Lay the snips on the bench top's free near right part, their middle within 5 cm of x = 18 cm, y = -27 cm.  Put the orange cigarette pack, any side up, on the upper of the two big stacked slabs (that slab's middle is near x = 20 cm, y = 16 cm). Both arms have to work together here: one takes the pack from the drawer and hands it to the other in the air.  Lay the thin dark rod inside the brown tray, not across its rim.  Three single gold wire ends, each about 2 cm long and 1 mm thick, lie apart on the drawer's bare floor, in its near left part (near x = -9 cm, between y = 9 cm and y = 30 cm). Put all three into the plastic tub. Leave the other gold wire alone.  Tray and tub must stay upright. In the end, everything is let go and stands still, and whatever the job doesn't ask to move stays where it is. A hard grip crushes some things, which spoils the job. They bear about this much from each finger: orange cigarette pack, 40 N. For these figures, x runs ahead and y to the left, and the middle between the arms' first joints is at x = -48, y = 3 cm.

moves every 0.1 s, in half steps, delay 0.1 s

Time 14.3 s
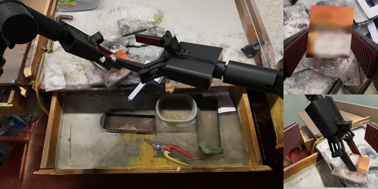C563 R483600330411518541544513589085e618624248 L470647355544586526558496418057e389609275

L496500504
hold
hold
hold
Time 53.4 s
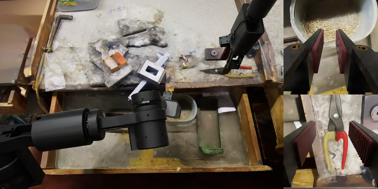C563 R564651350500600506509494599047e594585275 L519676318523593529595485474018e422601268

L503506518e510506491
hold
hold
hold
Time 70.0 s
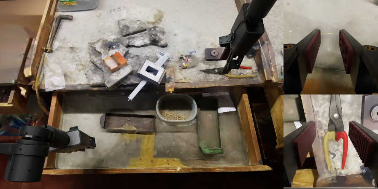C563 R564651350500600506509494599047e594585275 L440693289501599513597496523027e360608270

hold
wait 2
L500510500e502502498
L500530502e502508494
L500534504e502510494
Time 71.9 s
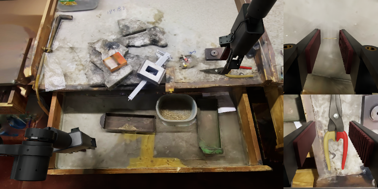C563 R564651350500600506509494599047e594585275 L439699290500599513597497523027e360609269

L500500500498500500494
L502500500500500500488
L500500500500500500488
L500500500500500500490
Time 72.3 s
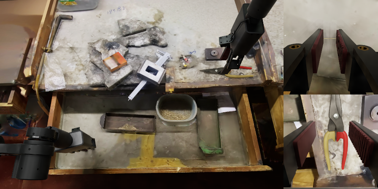C563 R564651350500600506509494599047e594585275 L440699290500599513597497523016e360609269

L498500500500498500492
L500500500500500500493
L500500500500500500495
L500500500500500500495
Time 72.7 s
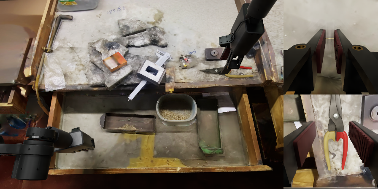C563 R564651350500600506509494599047e594585275 L440699290500599513597497523013e360609269

L500500500500500500504
hold
hold
hold
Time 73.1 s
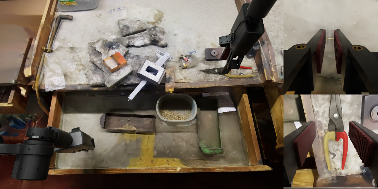C563 R564651350500600506509494599047e594585275 L440699290500599513597497523013e361608270

L514484499e511482515
L538452498e532440546
L548426499e543406562
L534436502e533418548
L516466507e515460521
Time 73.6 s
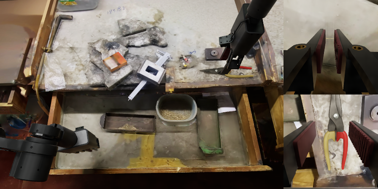C563 R564651350500600506509494599047e594585275 L447690288500599512597497523013e366599277

L502490504
hold
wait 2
L512498505e508504500
L545496516504500496500e532516500
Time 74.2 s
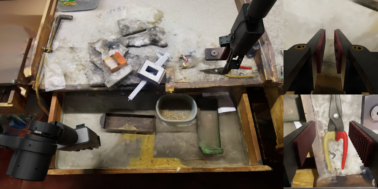C563 R564651350500600506509494599047e594585275 L447687289500599513597497523013e369595280

L586490528508502492500e560532497
L620484530509502489500e588544491
L639484523509502489500e609550482
L645486508507502490500e623554470
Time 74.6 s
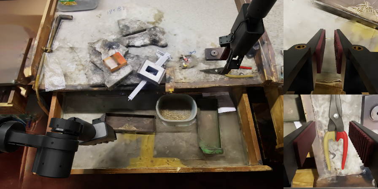C563 R564651350500600506509494599047e594585275 L465685295505598519597491523013e381601278

L642488489504500492500e626552457
L629494471e627546447
L610504456496498498500e615538442
L585508449494498500500e597528443
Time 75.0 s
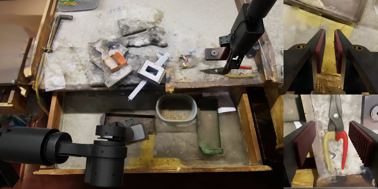C563 R564651350500600506509494599047e594585275 L492683294509597521596486522013e405611270

L560508453496500502500e572518452
L536508466e544510468
L515504483e517504487
L504500496
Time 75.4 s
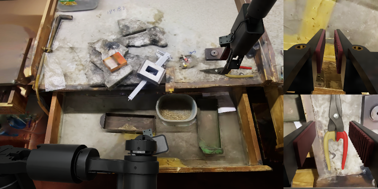C563 R564651350500600506509494599047e594585275 L504684286509598519596487523013e418614261

hold
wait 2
L511494519500500498500e506496500
L542478566503500490500e518488499
L568460615509498481500e532482498
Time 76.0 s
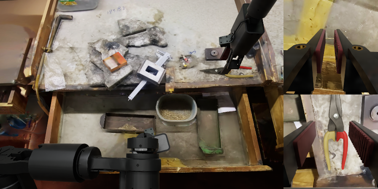C563 R564651350500600506509494599047e594585275 L506683289510598519596486522013e420614261

L573456640513498481500e542476496
L561466633513498483500e544476492
L542482606509500489500e538480492
L521494561506502496500e526486495
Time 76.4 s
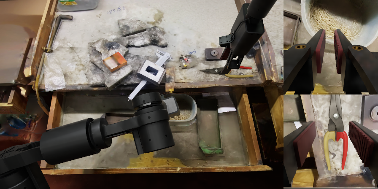C563 R564651350500600506509494599047e594585275 L518676317521594528594472520013e426610260

L511498521e512494497
L504498504
hold
hold
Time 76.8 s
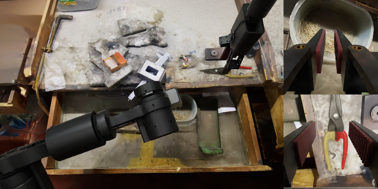C563 R564651350500600506509494599047e594585275 L520676322523593530594471520013e429608260

hold
L506524502e498498502
L510568505e494492506
L501578512e492492508
L496540508e496496504
L494512504
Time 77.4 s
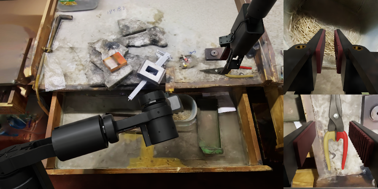C563 R564651350500600506509494599047e594585275 L522687322523593529594471519013e429607260

hold
hold
hold
L500500500500500500518
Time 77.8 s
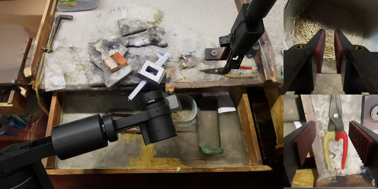C563 R564651350500600506509494599047e594585275 L522687323523593529594471519013e429607261

L500500500500500500518
L500500500500500500515
L500500500500500500505
hold
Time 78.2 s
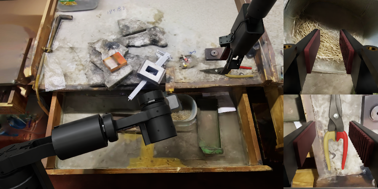C563 R564651350500600506509494599047e594585275 L522687323523593529594471519028e428607261

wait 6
L497480490e496504500
L485432475498502500500e488514501
L467392474e482522499
L459408488502498500500e484520499
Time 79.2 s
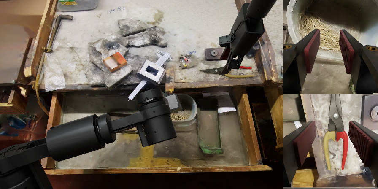C563 R564651350500600506509494599047e594585275 L519678319523593528594471518028e427609260

L484454497e492510498
L496492498
L500500500
hold
